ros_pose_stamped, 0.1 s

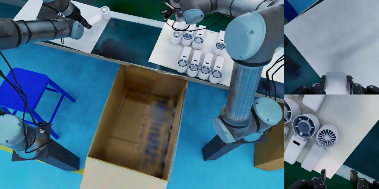R 591 -211 123, 29 4 -96, -14 99 0, 50. L 634 253 75, 25 -34 -91, 80 60 0, 42. Camera -294 8 1061, 43 -3 -90, -8 -100 -1
right_pose: {position: {x: 0.5908, y: -0.2113, z: 0.1227}, orientation: {x: -0.069, y: 0.987, z: 0.010, w: 0.147}}
right_gripper: {position: 0.0505}
left_pose: {position: {x: 0.6341, y: 0.2526, z: 0.0751}, orientation: {x: 0.436, y: 0.874, z: -0.098, w: 0.192}}
left_gripper: {position: 0.0416}

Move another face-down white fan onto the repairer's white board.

right_pose: {position: {x: 0.6064, y: -0.2603, z: 0.0977}, orientation: {x: 0.142, y: 0.979, z: -0.021, w: 0.145}}
right_gripper: {position: 0.0511}
left_pose: {position: {x: 0.6468, y: 0.3404, z: 0.0651}, orientation: {x: 0.252, y: 0.943, z: -0.057, w: 0.209}}
left_gripper: {position: 0.0017}
